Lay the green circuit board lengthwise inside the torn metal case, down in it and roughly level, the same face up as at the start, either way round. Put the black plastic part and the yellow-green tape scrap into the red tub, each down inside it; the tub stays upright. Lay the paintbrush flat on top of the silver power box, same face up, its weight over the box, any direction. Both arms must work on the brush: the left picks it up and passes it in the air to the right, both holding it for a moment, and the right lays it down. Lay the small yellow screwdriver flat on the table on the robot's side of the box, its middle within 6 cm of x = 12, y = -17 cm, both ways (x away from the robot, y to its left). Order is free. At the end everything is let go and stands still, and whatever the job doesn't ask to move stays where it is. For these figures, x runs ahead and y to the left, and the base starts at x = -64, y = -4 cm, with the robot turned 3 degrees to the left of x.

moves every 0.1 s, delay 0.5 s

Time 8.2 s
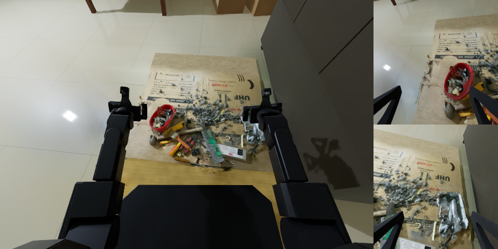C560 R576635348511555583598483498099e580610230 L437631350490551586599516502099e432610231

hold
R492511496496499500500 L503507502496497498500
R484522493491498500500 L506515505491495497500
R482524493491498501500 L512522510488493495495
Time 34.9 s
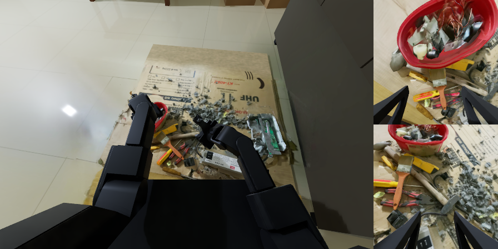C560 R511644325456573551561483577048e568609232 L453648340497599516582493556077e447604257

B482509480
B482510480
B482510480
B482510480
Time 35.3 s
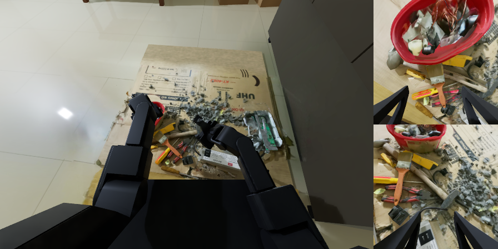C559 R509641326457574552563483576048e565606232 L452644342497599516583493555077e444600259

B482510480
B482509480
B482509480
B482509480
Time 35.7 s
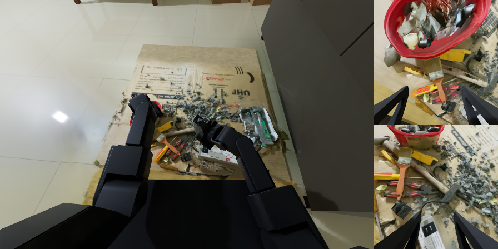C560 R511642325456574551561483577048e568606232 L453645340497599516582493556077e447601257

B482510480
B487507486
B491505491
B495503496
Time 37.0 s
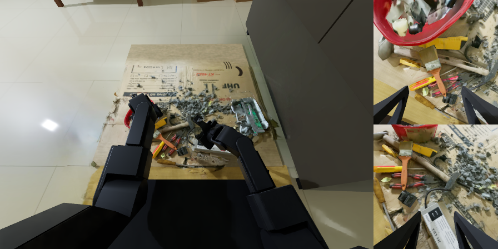C560 R514646325456574551561483577048e571610232 L457649340497599516582493556077e450605257

L498523500495490499500e487490518
L493524495493490502500e487489518
L490523492492490503500e488489517
L488520490493492504500e490491514
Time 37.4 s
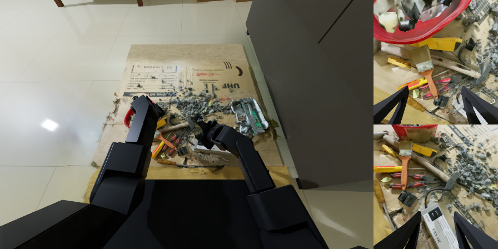C560 R514646325456574551561483577048e571610232 L460652343503598519576485563077e448603260

L487515490494493504500e492493510
L490509493495496503500e494495507
L495504498498499502500e498497505
L498501501
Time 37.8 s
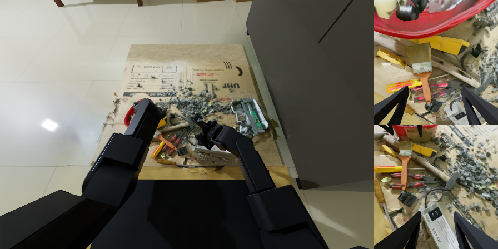C560 R514646325456574551561483577048e571610232 L460661342504599514564487576077e443600266

hold
hold
hold
L500511500499501500492
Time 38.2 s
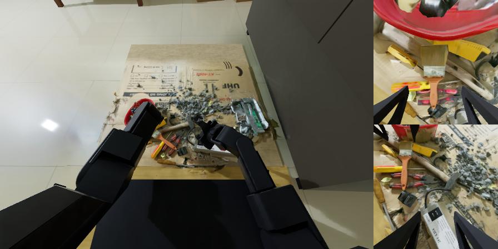C560 R514646325456574551561483577048e571610232 L457665339500600507557494582077e440597270

L499521501499502500492
L500527498
L501526497497500499500
L507521498498499498500
L511516500
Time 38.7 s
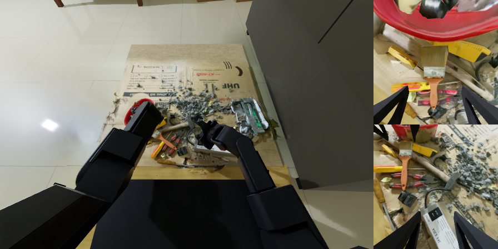C560 R514646325456574551561483577048e571610232 L457666339499600508558494581076e440597270

L511512499499499497500
L509510499499499497500
L509508499
L510507500
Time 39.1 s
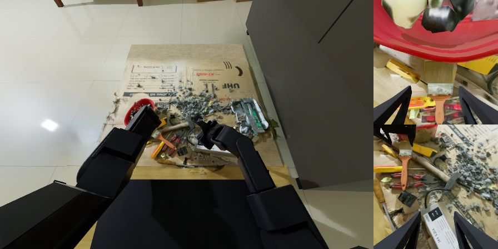C560 R514646325456574551561483577048e571610232 L452674339496600507561497579069e441596272

L512506501
L511505501
L511504500499499498464
L511502500499499498464
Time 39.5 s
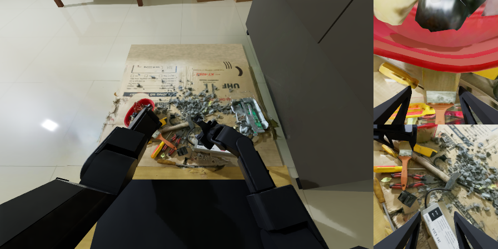C560 R514646325456574551561483577048e571610232 L452679339496600507561497580069e443595273

L512501500500499497478
L511501500500499497484
L511501500500499497484
L509501500500500498484
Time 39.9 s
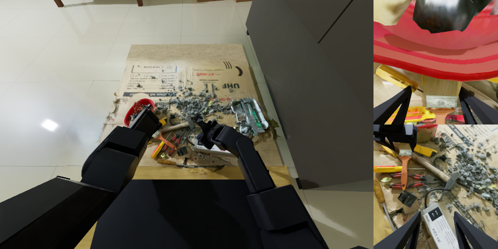C560 R514646325456574551561483577048e571610232 L452680339496600507560497580063e443595274

L503503497499500499490
L496505494
L494497494
L493488496499500501490
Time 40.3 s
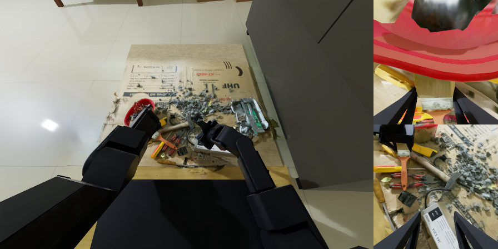C560 R514646325456574551561483577048e571610232 L453681340496600506560497580050e444595275

L494474499501501501490
L491461504503502501490
L500457511505503500490
L514460513506504498490
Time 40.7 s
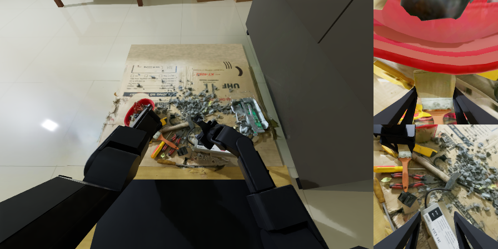C560 R514646325456574551561483577048e571610232 L455680339498600506560496580050e444595274

L528473513505505498490
L531483512504504499490
L535490508501503498490
L529492508501503498490
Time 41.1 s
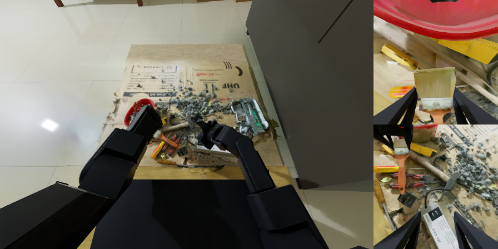C560 R514646325456574551561483577048e571610232 L457671337503600503558496582050e442597271

L526492509502503499490
L523494506501502500490
L528494505500502499490
L527493507501502498490
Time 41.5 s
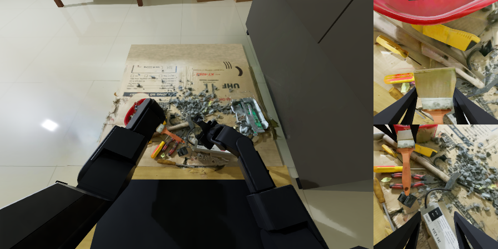C560 R514646325456574551561483577048e571610232 L465662340507600507559490580050e442597272

L513496505
L508498503
L508499502500501501490
L512497503
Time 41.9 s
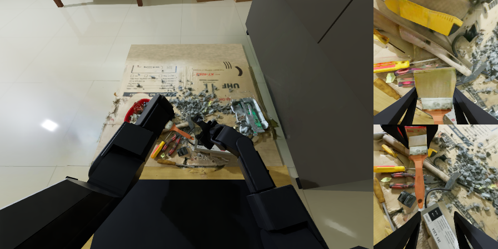C560 R514646325456574551561483577048e571610232 L476659343511599508560487579050e448596274

L510497504
L507498504501501500490
L506499503
L506498503
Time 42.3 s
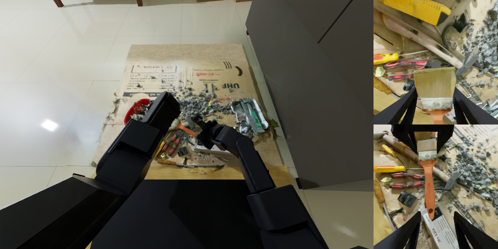C560 R514646325456574551561483577048e571610232 L483657344512599509561485578050e452595276

L507498503e500496506
L505498503e498497506
L498499503501502502490
L494501502
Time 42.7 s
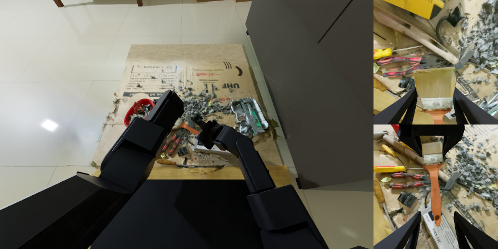C560 R514646325456574551561483577048e571610232 L487656345513599509561485578050e455595277

L494501501
L494501501
L495501501
L497501501
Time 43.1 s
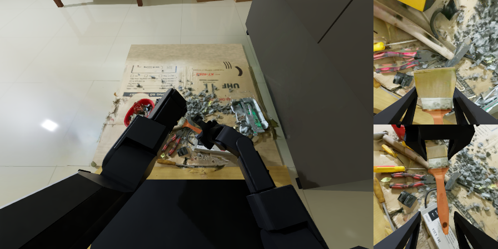C560 R514646325456574551561483577048e571610232 L490655346516598509560483578050e456594278

L497500501
L497500501
L497501501
L497501501
L497501500
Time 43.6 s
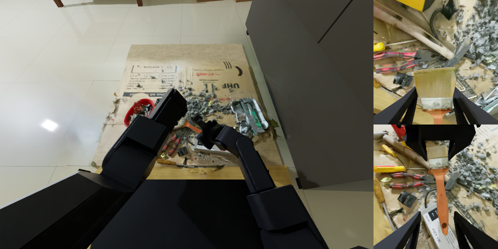C560 R514646325456574551561483577048e571610232 L491655346516598509561483577050e456594278

L497501500
L498501500
hold
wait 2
R497505507
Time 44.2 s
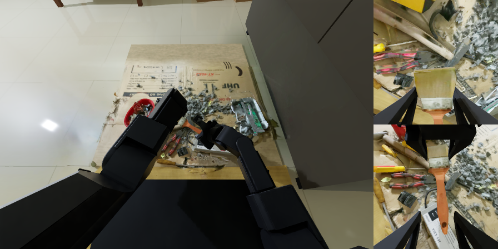C560 R514646325456574551561483577048e571610232 L490655346515598510562483577050e456594279

R495510513
R493514516499499499500
R491515513
R489513508
R490511505
R493508503
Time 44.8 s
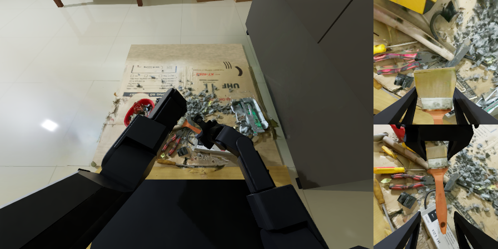C560 R514646326455573552562483577048e571610233 L490655346515598510562483577050e456593279

R494507503
R492506504
R491508504e500499510
R491507504e501499510
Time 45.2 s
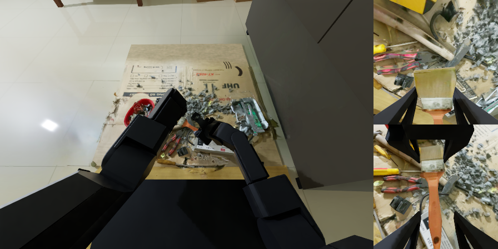C560 R512649331455573551561483577048e570609238 L490655346515598510562483577050e456593279

R495507502
R499507502
R500506501500500499461
R500504501500500499461
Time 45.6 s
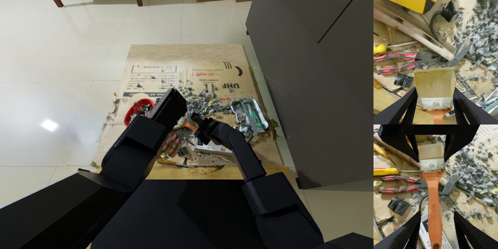C560 R511651332456574552561483577048e570609240 L490655346515598510562483577050e456593279

R499503501499500500475
R501503501499500500490
R501503501500500499490
R501503501500500499490
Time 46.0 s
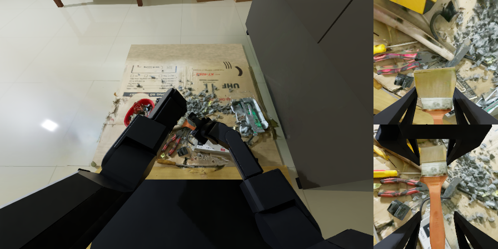C560 R509653333456573551561483577041e569609242 L490655346515598510562483577050e456593279

R501503501
R501503501
R501502501
R501502500
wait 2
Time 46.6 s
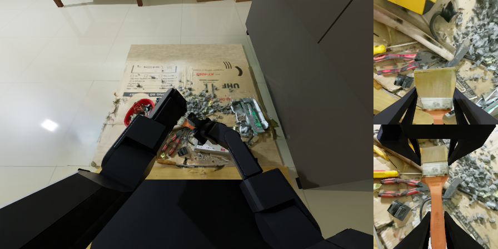C560 R509653333455573551561483578020e569609242 L490655346515598510562483577050e455593279

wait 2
L500501499500500500521
L501501499500500500521
L500502499500500500517
R500498501
R499498501
R500498501
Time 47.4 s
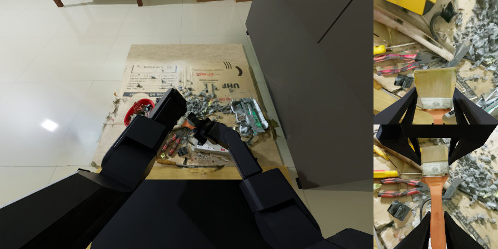C560 R509653333455573551561483578020e569609242 L490655346515598510562483577051e455593279

hold
L498492502
L496484503
R513502499499497501490 L490480501501503501500
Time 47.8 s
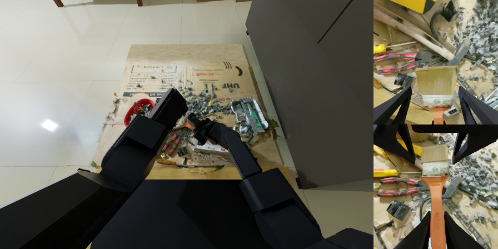C560 R509654333456574551561483578020e569609243 L490655346515598509562483577069e455593279

R525503497497493501490 L483478499501505502500
R540510497497491500490 L477489488499509502490
R545515499498492500490 L476499479498512502490
R538519495496493500490 L478505476498511503493
R532522490495493500490 L481512471497511502493
R530522489495492501490 L483514469496513501493
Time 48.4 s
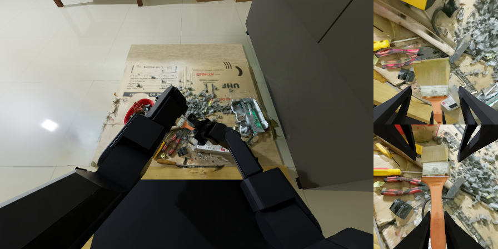C560 R509654331452574547557485581020e572608243 L489650344516598506563485576069e452593279

R530523490495492500490 L481513471496512502500
R532524490495492499490 L479517472496511502493
R530524490495491500490 L482520472496512501493
R530524491495491499490 L484521471495511501495
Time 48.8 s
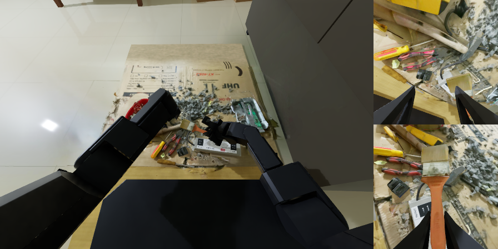C560 R523658330445574539546488588020e584604246 L481649337515599501573489567057e439592277

R532525492495492498490 L482524471494512502492
R530524491495491499490 L484526474494513502492e483496495
R527522491495492499490 L484525477495510502500e486495498
R522522493496496498490 L483528485496510504500
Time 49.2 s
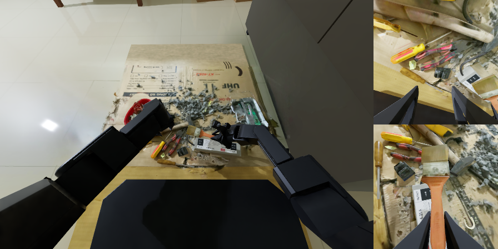C560 R532664326438573528535493594020e593600251 L475654327512599494584493554046e430592273

R517523494497497498490 L487531491495510503500
R511522494497499498490 L492524492495505502500
R506518496497500498490 L493512496497500502500
R498511497 L502502500
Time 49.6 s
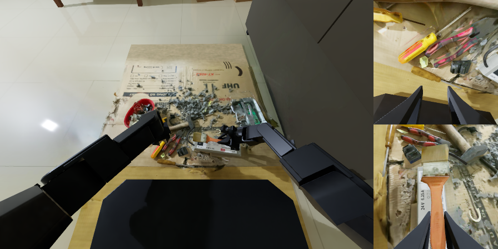C560 R541670324433572517522497598020e598594259 L471663317511598485592495538036e425592269

R493509497 L504501500
R491506498500500501523 L504500500
R493504498500500501523 L504500500
R494503498499500501518 L504501500
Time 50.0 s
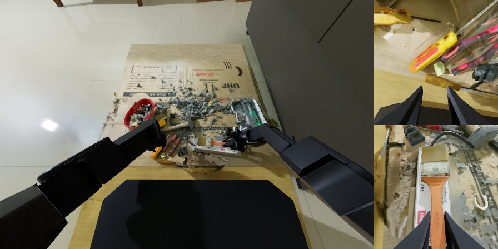C560 R548677323434574512518500598020e598591265 L465672313505598480596501529036e423592269

R495503497 L504501501
R495503498 L503501501
R494503498 L500500501
R495502498
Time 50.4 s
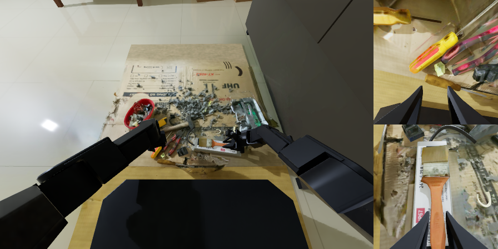C560 R548679323434574512518500598032e597590267 L465672313505598480596501529036e423592269

R497492499
R499481500
R499471506501502500500
R508468511502505498500 Le497496504
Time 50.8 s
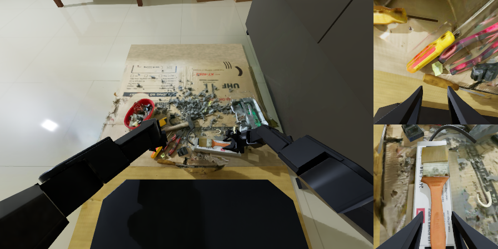C560 R548679322434574512519500598041e597591267 L466672313505598480596501528036e424592270

R510472520501510496500 Le497496505
R508476527500513495500 L496500502
R503479530499515495500 L498500501
R494480530499514496500
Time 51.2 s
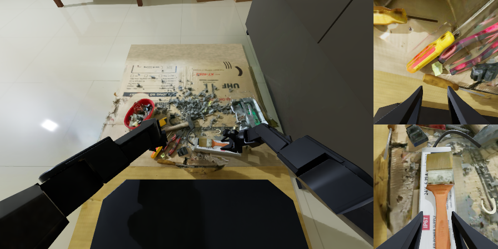C560 R544676322435576509517503598041e597591265 L466672313505598480596501528036e424592270

R490479530499514496500 L498501499
R495480529499514496500 L498501500
R497483523501509499500 L498501500
R498484521501508499500 L498501499
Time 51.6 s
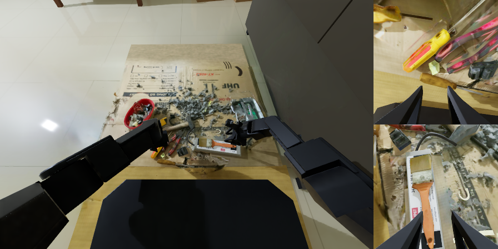C560 R550668329445582516532503595041e598593261 L468672313506598479596500528036e424591271

R502487519500509497500
R498486519501508498500
R496486518501506499500
R497489512501503500500
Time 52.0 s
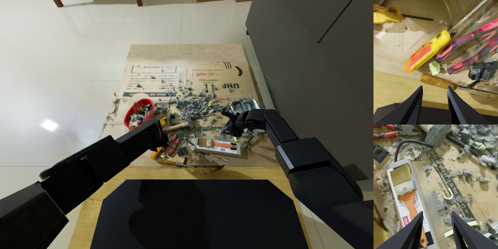C560 R548663338456587521549504587041e592596261 L467672313506598479596500528036e424591271

R499491510501503500500
R501493509501504499500
R499492510501505500500 Le498497504
R497490511501504500500 Le498497504
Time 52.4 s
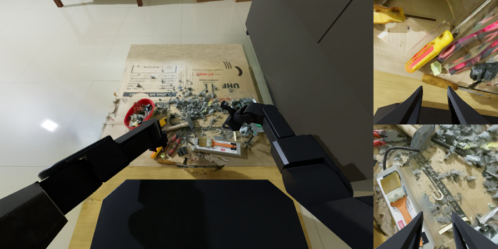C560 R549660344463590524558502582041e588597263 L467672313506598479596500528036e424591271

R498490512501504500500 L498499503
R499491511501504500500 L499500502
R499493507
R499496503
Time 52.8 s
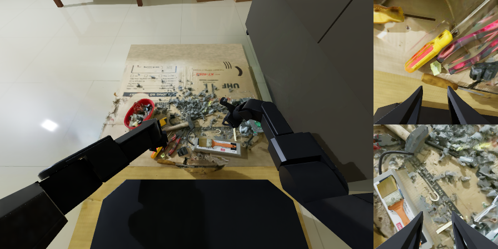C560 R549658347467591525561501579041e586597264 L467672313506598479596500528036e424591271

R500497502
R500497502
R500497502
R500498501 L499502499
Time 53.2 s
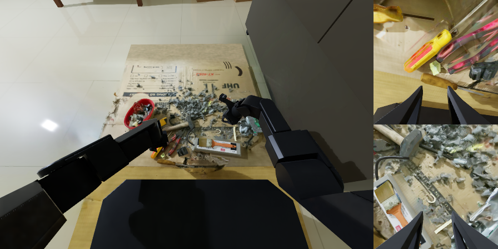C560 R549656350469592526565500576041e585597266 L467672313506598479596500528036e424590272

L499501499
hold
hold
hold
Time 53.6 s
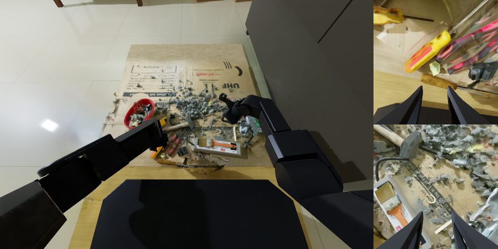C560 R549656350469592526565501576041e584597266 L467672313506598480596500528036e424590272

hold
hold
L501503498505500501500
L501506496509500503500
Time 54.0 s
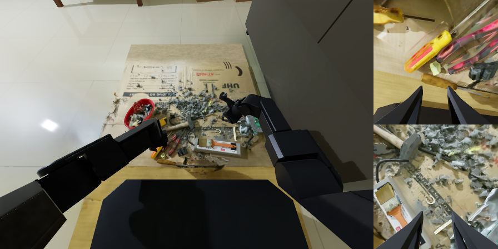C560 R549655351469591527565500576041e584597266 L467672313506598480596500528036e423590272

L504509489511500502500
L505513486512499502500
L503513490508499501500
L503511496503499499500
L503509502502498499500
L501509502502497500500
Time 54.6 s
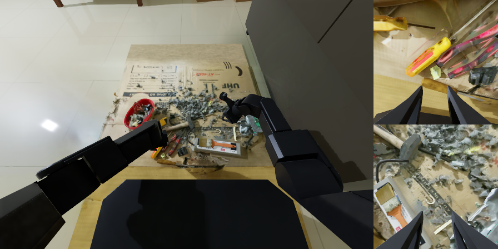C560 R549655351469591527565500576041e584597266 L467673314502599489596501528036e423591270

L503507500
L508508498
L509509499
L507510499
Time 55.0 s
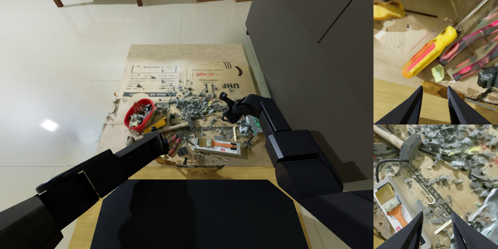C560 R549655350469591527565500576042e584597266 L466678310500600498596501527036e423595263

L506509499
L506507498
L507504498
L508502498
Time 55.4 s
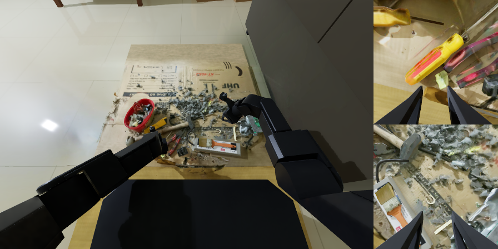C560 R549655350469591527565500576042e584597266 L465680311498600500596502528036e423595263

L508502499
L508502499
L508502499
L507502498
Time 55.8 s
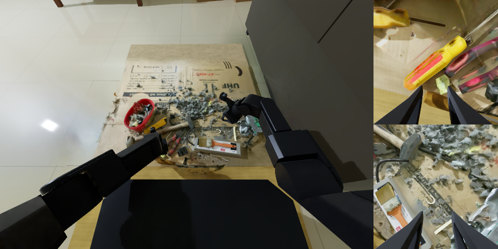C560 R549655350469591527565500576042e584597266 L464682311498600501596502528036e425596263

L503502499
hold
hold
hold
hold
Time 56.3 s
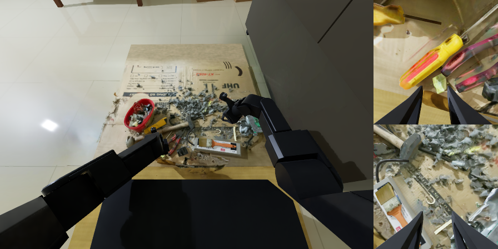C560 R549655350469591527565500576042e584597266 L466682311499600500596501529036e425596263

hold
hold
hold
L500502500
